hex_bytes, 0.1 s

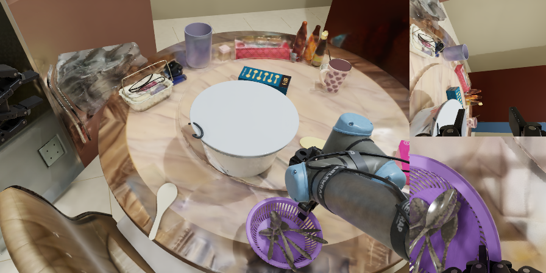R 276 786 424, -19 97 -18, 70 26 66, 4. L -320 365 457, 39 24 89, 20 -96 18, 50. Camera 854, 0 74 68, 100 0 0

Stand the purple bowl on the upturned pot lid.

8757E7694800800800FFF8008008008008008006C8
